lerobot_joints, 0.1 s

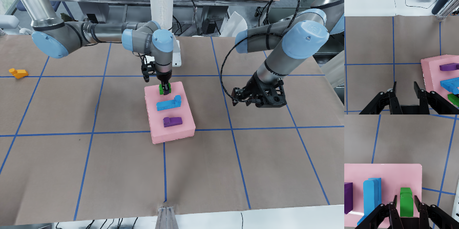R joints 27 -40 93 -101 108 151, 403 1 128, 1 2 -100, -99 -17 -1, 54. L joints -61 -125 -103 -70 -129 -39, 580 318 273, 0 -1 -100, -2 -100 1, 54. Camera 861 -12 789, -42 6 -91, 5 100 5
{"right_j1.pos": 27.2, "right_j2.pos": -40.1, "right_j3.pos": 93.2, "right_j4.pos": -101.4, "right_j5.pos": 108.1, "right_j6.pos": 150.6, "right_grip.pos": 62, "left_j1.pos": -60.6, "left_j2.pos": -125.2, "left_j3.pos": -103.1, "left_j4.pos": -69.9, "left_j5.pos": -128.8, "left_j6.pos": -38.7, "left_grip.pos": 61}

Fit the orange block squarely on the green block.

{"right_j1.pos": 27.2, "right_j2.pos": -40.1, "right_j3.pos": 93.5, "right_j4.pos": -101.7, "right_j5.pos": 108.1, "right_j6.pos": 150.3, "right_grip.pos": 62, "left_j1.pos": -60.6, "left_j2.pos": -125.2, "left_j3.pos": -103.1, "left_j4.pos": -69.9, "left_j5.pos": -128.8, "left_j6.pos": -38.7, "left_grip.pos": 62}
